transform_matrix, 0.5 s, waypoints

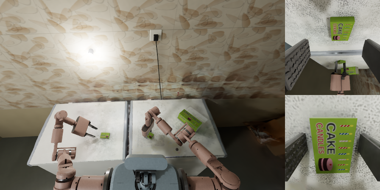R 485 -28 17, 4 -2 -100, 84 -55 4, 69. L 457 445 93, -2 -66 -75, 100 -5 1, 69. Camera -118 5 1244, 66 1 -75, 1 -100 -1
right matrix: 0.547 0.836 0.038 0.485 0.837 -0.547 -0.024 -0.028 0.001 0.045 -0.999 0.017; gripper: 0.069
left matrix: 0.041 0.999 -0.022 0.457 0.752 -0.045 -0.658 0.445 -0.658 0.010 -0.753 0.093; gripper: 0.069

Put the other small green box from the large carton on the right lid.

right matrix: 0.542 0.839 0.042 0.476 0.841 -0.541 -0.021 -0.043 0.005 0.047 -0.999 0.064
left matrix: 0.041 0.999 -0.023 0.457 0.748 -0.046 -0.663 0.445 -0.663 0.010 -0.749 0.093; gripper: 0.070
